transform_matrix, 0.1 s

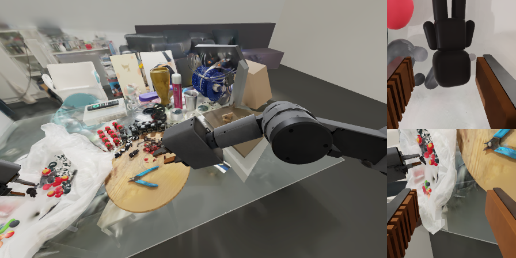R 517 85 225, 11 82 -56, 1 -56 -83, 36. L 507 621 35, 21 -26 -94, -85 43 -31, 31. Base. Camera 297 0 529, 74 0 -67, 1 -100 0
right matrix: 0.994 0.006 0.110 0.517 -0.088 -0.563 0.822 0.085 0.067 -0.827 -0.559 0.225; gripper: 0.036
left matrix: -0.487 -0.849 0.206 0.507 -0.863 0.431 -0.265 0.621 0.136 -0.307 -0.942 0.035; gripper: 0.031
base: 0.000 0.000 0.000

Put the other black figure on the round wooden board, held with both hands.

right matrix: 0.994 0.005 0.111 0.517 -0.089 -0.562 0.822 0.085 0.067 -0.827 -0.558 0.225
left matrix: -0.487 -0.849 0.206 0.507 -0.863 0.431 -0.264 0.621 0.135 -0.307 -0.942 0.029; gripper: 0.030
